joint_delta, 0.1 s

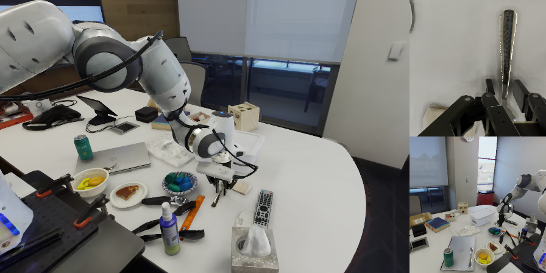R joints -37 67 10 -87 -19 153 -24, 584 -301 15, 0 0 -100, -12 99 0, 30. Camera -45 -646 659, 73 49 -48, 54 -84 -3

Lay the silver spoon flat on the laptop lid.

R499497500494501499502500
